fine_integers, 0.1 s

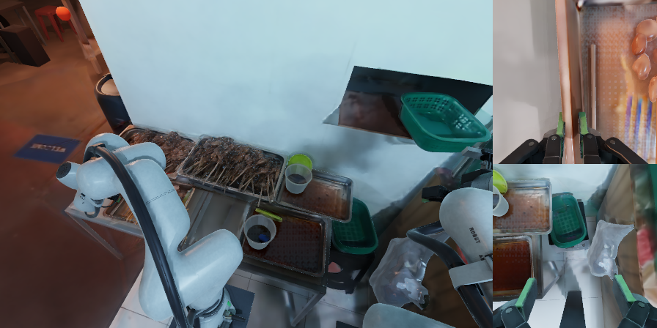R 348 -322 484, 46 0 -89, -2 -100 -1, 91. L 303 894 32, 28 -1 -96, -1 -100 1, 19. Camera -154 82 1055, 63 19 -75, 29 -96 0
34832,-32191,48437,-30442,393,-7424,9053,30287,89448,3216,30983,-150,4374,1930

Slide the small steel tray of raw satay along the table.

34832,-32192,48440,-30442,394,-7425,9054,30759,86329,4804,30779,-367,4856,0
